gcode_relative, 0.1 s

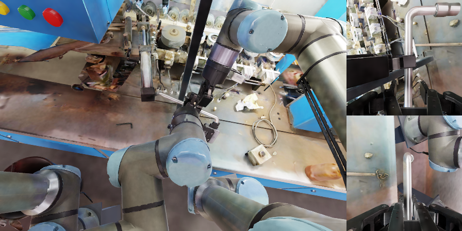R 307 -183 296, -43 32 -85, -79 31 52, 15. L 323 -139 307, 72 -26 -64, -51 43 -75, 45. Camera 70 1 768, 42 -18 -89, -19 -98 10

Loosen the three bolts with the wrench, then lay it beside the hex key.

T1 G91 G1 X0.0 Y0.0 Z0.0 A0.0 B0.0 C0.0 S0.1
T2 G91 G1 X-7.1 Y2.8 Z5.9 A0.0 B0.0 C0.0 S45.0
